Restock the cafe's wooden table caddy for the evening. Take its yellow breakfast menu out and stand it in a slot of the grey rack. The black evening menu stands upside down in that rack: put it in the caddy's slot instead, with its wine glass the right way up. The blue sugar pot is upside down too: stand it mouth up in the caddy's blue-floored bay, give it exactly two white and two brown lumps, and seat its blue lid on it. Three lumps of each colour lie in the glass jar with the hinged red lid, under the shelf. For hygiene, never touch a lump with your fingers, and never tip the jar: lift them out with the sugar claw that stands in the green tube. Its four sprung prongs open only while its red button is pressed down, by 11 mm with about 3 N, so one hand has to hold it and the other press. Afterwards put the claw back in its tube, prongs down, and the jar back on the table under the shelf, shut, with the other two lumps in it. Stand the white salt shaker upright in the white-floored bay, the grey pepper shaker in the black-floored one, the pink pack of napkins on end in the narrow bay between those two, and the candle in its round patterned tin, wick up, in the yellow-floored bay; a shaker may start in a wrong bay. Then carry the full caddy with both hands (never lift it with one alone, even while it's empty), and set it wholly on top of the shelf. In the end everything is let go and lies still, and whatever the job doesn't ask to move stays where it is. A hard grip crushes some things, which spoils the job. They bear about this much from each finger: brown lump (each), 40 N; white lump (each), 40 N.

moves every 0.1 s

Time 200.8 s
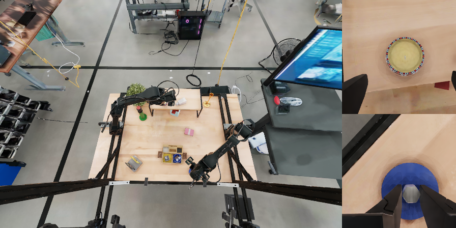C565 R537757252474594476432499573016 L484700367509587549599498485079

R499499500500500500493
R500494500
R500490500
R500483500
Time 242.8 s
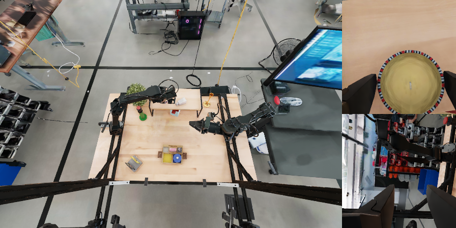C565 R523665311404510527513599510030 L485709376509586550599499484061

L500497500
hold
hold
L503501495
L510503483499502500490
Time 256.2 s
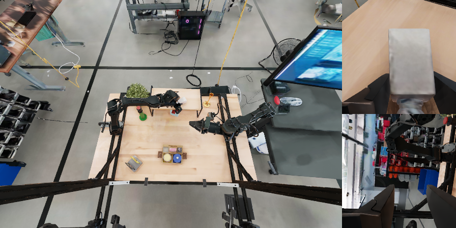C565 R523665311404510527513599510030 L517718376571560536547499412035

L500487500
L500488500
L499488500
L499488500
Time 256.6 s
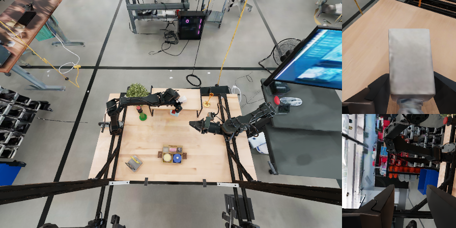C565 R523665311404510527513599510030 L517714375571560536547499411035

L500490500
L500496500
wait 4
L500499500
L500500498501502501490
L500501496503504502490
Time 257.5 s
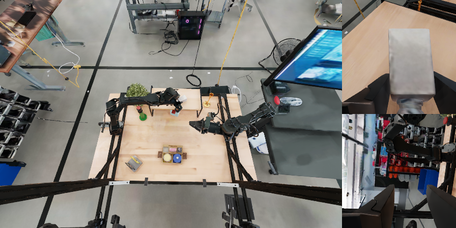C565 R523665311404510527513599510030 L517712375571560537546500411035

L501501492505505503490
L501502489506507504490
L501503486507509505490
L500504486509510506490
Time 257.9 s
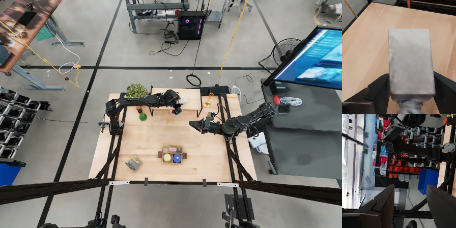C565 R523665311404510527513599510030 L517713372571561535538508408035

L500504484511511507490
L501503481512513507490
L500504479513515508490
L499505477514516508490
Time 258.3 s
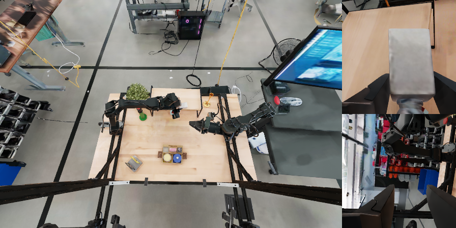C565 R523665311404510527513599510030 L517714363572563530515528405035

L499504476515517508490
L498505475516518509490
L497505474517519509490
L497506473518520509490
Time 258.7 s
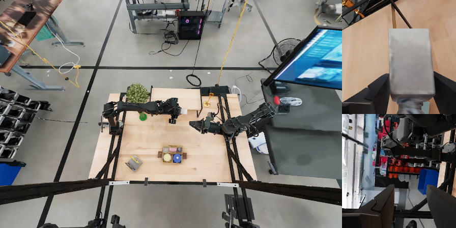C565 R523665311404510527513599510030 L517715353572565525486549414035

L496505473519521508490
L495505472519522508490
L494505471520522509490
L495505470521523508490
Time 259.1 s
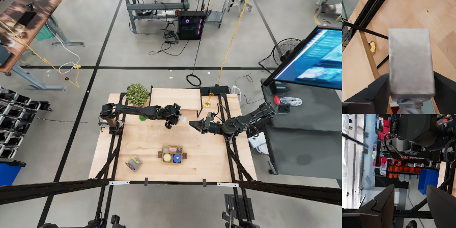C565 R523665311404510527513599510030 L515717342571567520456565438035

L493506470521524508490
L492507471521524508490
L492506471521524508490
L491506471521525507490
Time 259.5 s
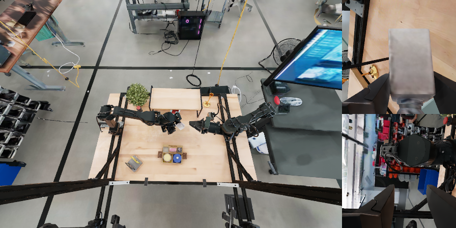C565 R523665311404510527513599510030 L512718330570570515434572477035

L490505471522526506490
L489505472522526506490
L489506473521525506490
L488506473521525505490
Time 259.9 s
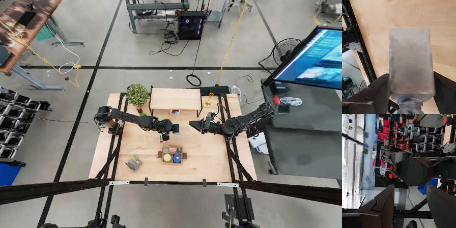C565 R523665311404510527513599510030 L508720319569572509428566523035

L487506475521525504490
L488505475520524504490
L488505476520524504490
L487506478519523503490
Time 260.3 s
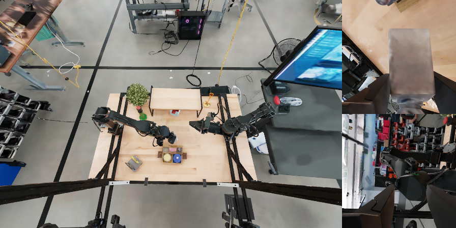C565 R523665311404510527513599510030 L503722309568573505440551562035

L487506479519523503490
L487506480518522503490
L487504481517521502490
L487505483516520502490
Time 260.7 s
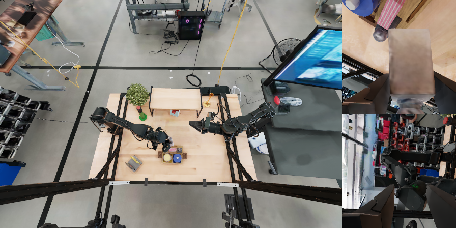C565 R523665311404510527513599510030 L497724301566575502463531587035

L488505485515519501490
L489505486514518501490
L489504487512516501490
L491503488511515501490
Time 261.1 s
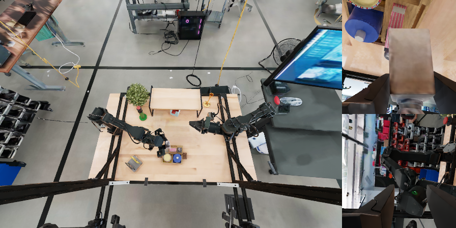C565 R523665311404510527513599510030 L493725295565576499485514598035

L491504490510513501490
L492503491509511501490
L493503493507509501490
L495501495506508500490
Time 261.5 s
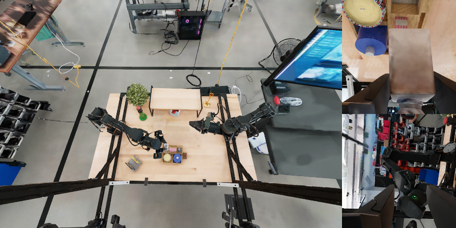C565 R523665311404510527513599510030 L490726292564577497500503600035

L496502497504506500490
L497501498502503500490
L499501499
hold
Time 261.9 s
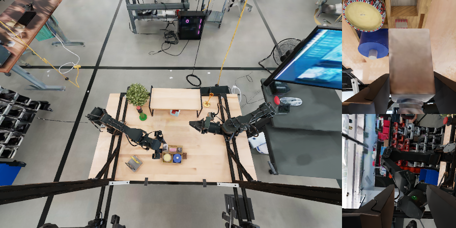C565 R523665311404510527513599510030 L489726292564577497504500600035

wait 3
L500506499
L501512499500500501490
L501515500
L501515500501499502490
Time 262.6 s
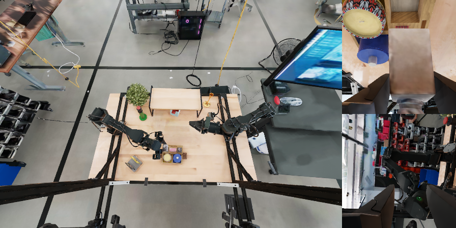C565 R523665311404510527513599510030 L490730291564577497504500600035

L501515501
L501514501
L501514500
L501514499500500501490
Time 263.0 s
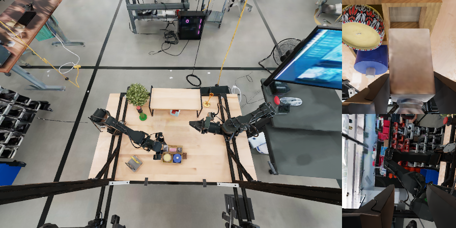C565 R523665311404510527513599510030 L490736291563578498504499600035

L501509500
L501508501
L501510501
L500510500
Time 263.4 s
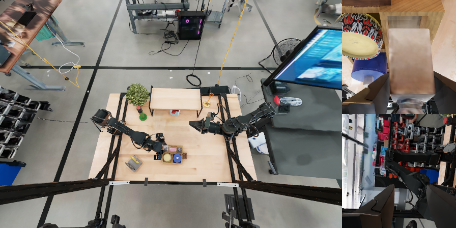C565 R523665311404510527513599510030 L490739292562578498503499600035

L500507500
L500507500
L500508500
L500508500
